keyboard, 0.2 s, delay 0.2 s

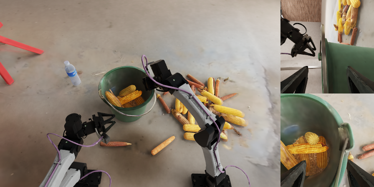R 51 713 566, -35 71 61, 89 5 45, 58. L -135 748 349, 89 14 44, -10 99 -12, 54. Camera 1004, 0 83 56, 100 0 0

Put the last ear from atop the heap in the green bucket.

R> d32 f34 w6 k5 e6 l5 x4 L> x1
